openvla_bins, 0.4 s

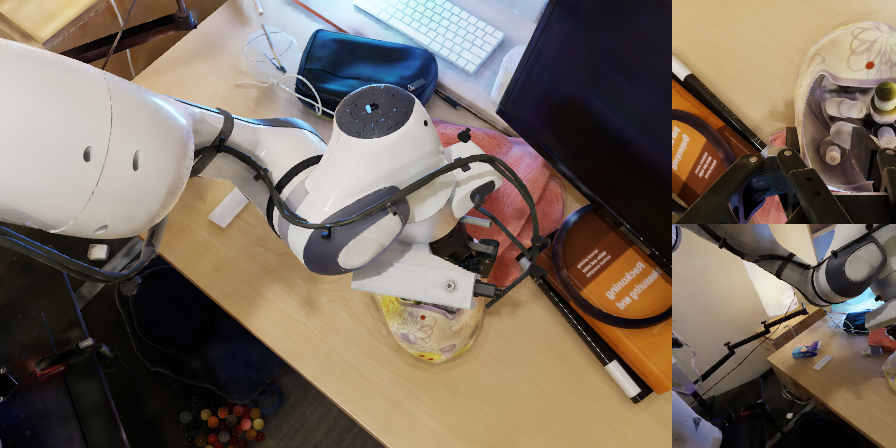R 155 67 813, 35 49 80, -88 -11 46, 43. Camera 923, 0 -43 -90

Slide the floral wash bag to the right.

130 128 130 128 127 127 128
